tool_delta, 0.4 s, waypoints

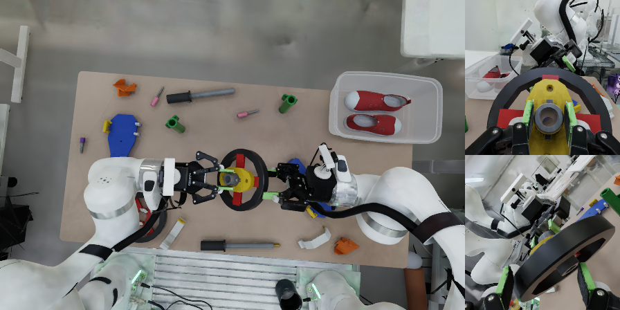R 81 608 -43, -100 0 8, 6 71 70, 72. L -8 610 -33, 100 0 -8, -8 0 -100, 35. Camera 819, 0 100 5, 100 0 0

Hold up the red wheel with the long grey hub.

R500501500498499500499 L502501500500501500465
